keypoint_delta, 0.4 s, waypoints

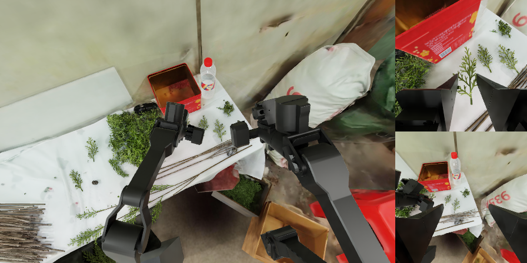R 165 493 263, -18 67 72, 97 -1 25, 86. L -60 692 329, 15 83 53, 96 0 -27, 31. Camera 769, 0 91 42, 100 0 0

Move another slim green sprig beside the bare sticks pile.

R500500500500500500500500500 L495476478496500501505500499
